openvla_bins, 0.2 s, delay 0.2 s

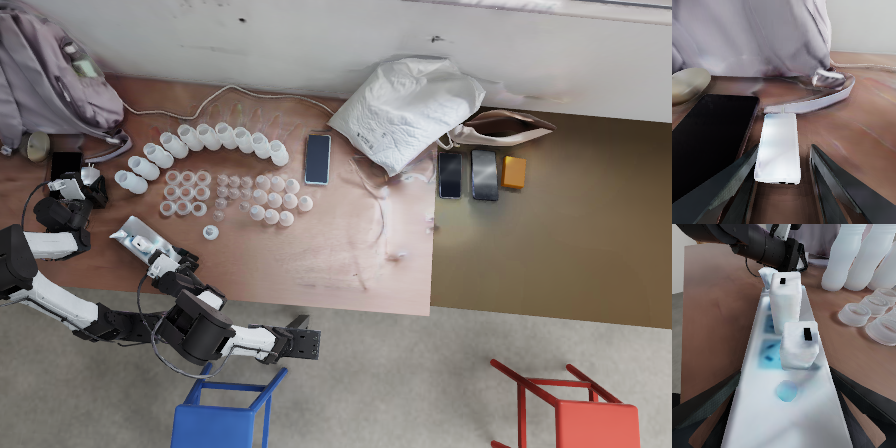R -498 106 1089, -72 -44 54, 60 -79 14, 81. L -745 -134 1137, -4 -83 56, 100 -6 -1, 52. Camera 1115, 0 -17 -99

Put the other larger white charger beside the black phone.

128 128 128 128 128 128 153 135 134 102 116 133 122 137
